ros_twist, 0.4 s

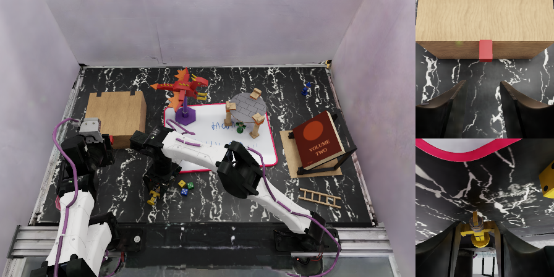R 157 178 26, -20 10 -98, -44 -90 -1, 40. L 268 348 123, 87 5 -50, 6 -100 0, 41. Camera -168 12 930, 51 -1 -86, 0 -100 1

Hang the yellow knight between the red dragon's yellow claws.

right_twist: {linear: {x: 0.019, y: -0.079, z: 0.122}, angular: {x: 0.15, y: -0.33, z: 0.22}}
right_gripper: {position: 0.000}
left_twist: {linear: {x: 0.000, y: 0.000, z: 0.000}, angular: {x: 0.00, y: 0.00, z: 0.00}}
left_gripper: {position: 0.042}
